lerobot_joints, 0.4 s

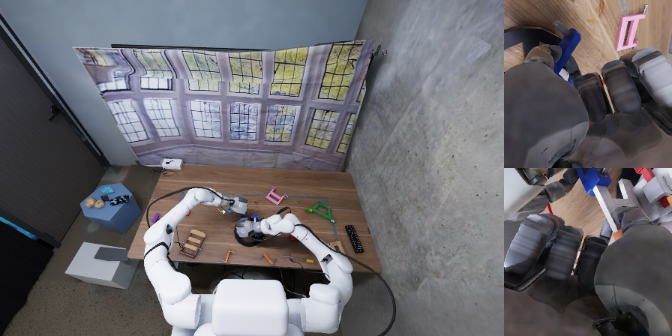R joints -20 -39 -49 -115 -96 57 6, 469 47 113, 71 6 -71, 8 -100 0, 5, tips -46 -161 228, -45 -171 227, -23 -147 130, -4 -151 127, 16 -156 123. L joints -6 43 69 -78 85 -56 25, 560 67 114, 48 -3 -88, 10 -99 9, 7, tips -63 158 219, -63 173 220, -30 149 127, -9 149 125, 11 154 120. Camera -87 5 1293, 65 0 -76, 2 -100 1
{"right_j1.pos": -20.1, "right_j2.pos": -39.0, "right_j3.pos": -48.8, "right_j4.pos": -114.8, "right_j5.pos": -95.8, "right_j6.pos": 57.1, "right_j7.pos": 5.8, "right_grip.pos": 5, "right_thumb_x.pos": -46.2, "right_thumb_y.pos": -160.7, "right_thumb_z.pos": 227.5, "right_index_x.pos": -45.3, "right_index_y.pos": -171.4, "right_index_z.pos": 226.9, "right_middle_x.pos": -22.7, "right_middle_y.pos": -147.1, "right_middle_z.pos": 130.1, "right_ring_x.pos": -4.3, "right_ring_y.pos": -151.2, "right_ring_z.pos": 127.4, "right_little_x.pos": 15.7, "right_little_y.pos": -155.9, "right_little_z.pos": 123.4, "left_j1.pos": -6.4, "left_j2.pos": 43.0, "left_j3.pos": 68.6, "left_j4.pos": -77.6, "left_j5.pos": 85.4, "left_j6.pos": -56.0, "left_j7.pos": 24.9, "left_grip.pos": 8, "left_thumb_x.pos": -62.9, "left_thumb_y.pos": 157.6, "left_thumb_z.pos": 219.3, "left_index_x.pos": -63.4, "left_index_y.pos": 173.3, "left_index_z.pos": 219.8, "left_middle_x.pos": -30.1, "left_middle_y.pos": 148.9, "left_middle_z.pos": 127.2, "left_ring_x.pos": -9.2, "left_ring_y.pos": 149.2, "left_ring_z.pos": 124.9, "left_little_x.pos": 10.5, "left_little_y.pos": 154.3, "left_little_z.pos": 120.2}

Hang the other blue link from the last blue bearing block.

{"right_j1.pos": -20.1, "right_j2.pos": -39.0, "right_j3.pos": -48.8, "right_j4.pos": -114.8, "right_j5.pos": -95.8, "right_j6.pos": 57.1, "right_j7.pos": 5.8, "right_grip.pos": 0, "right_thumb_x.pos": -46.6, "right_thumb_y.pos": -160.1, "right_thumb_z.pos": 227.8, "right_index_x.pos": -45.4, "right_index_y.pos": -171.6, "right_index_z.pos": 227.1, "right_middle_x.pos": -22.7, "right_middle_y.pos": -147.1, "right_middle_z.pos": 130.1, "right_ring_x.pos": -4.2, "right_ring_y.pos": -151.2, "right_ring_z.pos": 127.5, "right_little_x.pos": 15.7, "right_little_y.pos": -155.9, "right_little_z.pos": 123.4, "left_j1.pos": -6.5, "left_j2.pos": 42.8, "left_j3.pos": 68.6, "left_j4.pos": -77.6, "left_j5.pos": 85.1, "left_j6.pos": -56.1, "left_j7.pos": 24.7, "left_grip.pos": 35, "left_thumb_x.pos": -68.5, "left_thumb_y.pos": 146.8, "left_thumb_z.pos": 223.1, "left_index_x.pos": -67.3, "left_index_y.pos": 183.6, "left_index_z.pos": 222.9, "left_middle_x.pos": -30.1, "left_middle_y.pos": 148.9, "left_middle_z.pos": 127.2, "left_ring_x.pos": -9.2, "left_ring_y.pos": 149.2, "left_ring_z.pos": 124.9, "left_little_x.pos": 10.5, "left_little_y.pos": 154.3, "left_little_z.pos": 120.2}
